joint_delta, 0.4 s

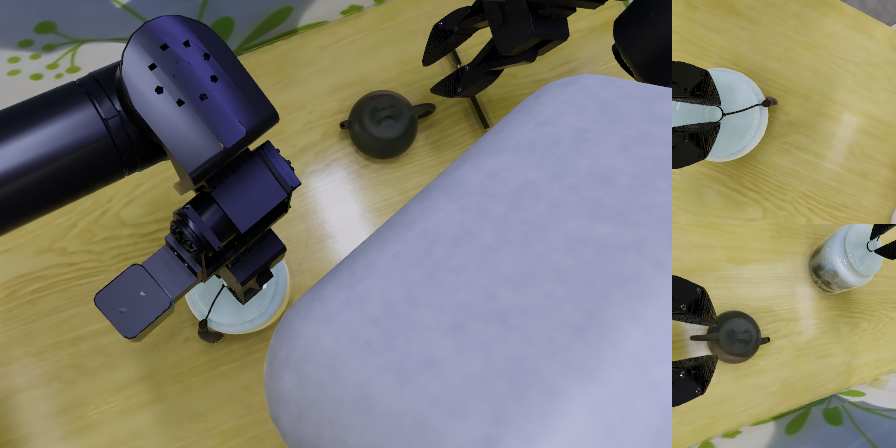R joints 2 -47 10 -134 12 53 75, 344 -187 150, 13 51 -85, 97 -24 0, 29. L joints -85 25 -107 -106 -30 -79 -72, 245 128 137, -6 25 -97, 97 26 0, 15. Camera 137 50 879, 14 -7 -99, -46 -89 0

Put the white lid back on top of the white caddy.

R500500500500500500500501 L498499500501500500502525
